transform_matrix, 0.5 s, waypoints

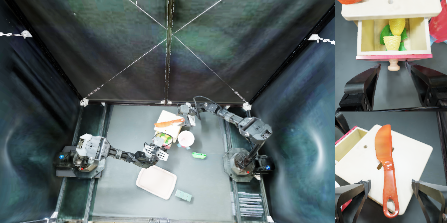R 255 -80 125, -11 73 -68, 99 15 1, 63. L 100 32 54, 64 -26 -72, -36 -93 1, 50. Camera -222 11 1227, 44 -2 -90, 2 -100 3
right matrix: -0.108 0.988 -0.107 0.255 0.671 0.152 0.726 -0.080 0.733 0.007 -0.680 0.125; gripper: 0.063
left matrix: 0.675 -0.364 0.642 0.100 -0.257 -0.931 -0.257 0.032 0.692 0.008 -0.722 0.054; gripper: 0.050

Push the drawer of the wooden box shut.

right matrix: -0.114 0.985 -0.127 0.251 0.695 0.170 0.698 -0.083 0.710 -0.009 -0.705 0.109
left matrix: 0.666 -0.355 0.656 0.151 -0.254 -0.935 -0.248 0.013 0.702 -0.002 -0.713 0.057
